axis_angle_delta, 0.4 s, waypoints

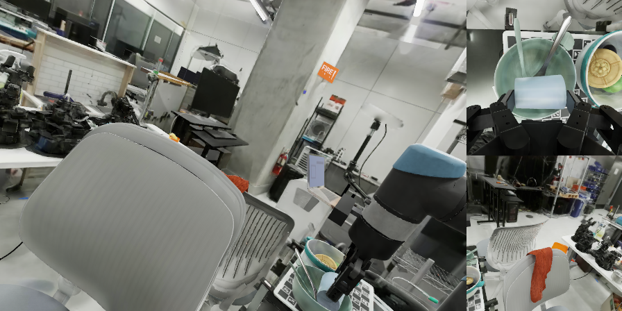R 236 101 270, 1 -17 -99, 0 -99 17, 65. Camera 305 605 520, 46 -85 -24, -75 -52 41

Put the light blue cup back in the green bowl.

position: 0.0 0.0 -0.8; rotation: 0.72 0.69 0.00 0.3; gripper: 7.6
